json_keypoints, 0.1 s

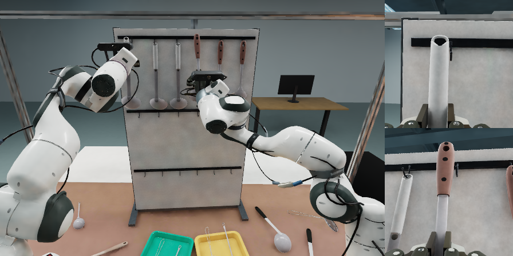R 596 -16 917, 90 17 40, 18 -98 0, 13. L 600 304 972, 99 7 14, 7 -100 0, 25. Camera -394 -2 1057, 92 1 -38, 2 -100 0
{"right": {"points": [488.0, -35.5, 869.2, 593.4, 0.8, 916.6, 599.4, -32.0, 916.7]}, "left": {"points": [481.5, 294.9, 955.2, 601.6, 281.3, 972.5, 598.3, 326.2, 972.3]}}

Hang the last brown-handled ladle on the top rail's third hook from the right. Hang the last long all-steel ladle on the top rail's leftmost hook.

{"right": {"points": [494.1, -34.8, 869.1, 600.7, -4.9, 916.3, 604.4, -24.7, 916.3]}, "left": {"points": [483.8, 298.4, 957.7, 603.0, 297.0, 974.8, 601.6, 316.9, 974.7]}}
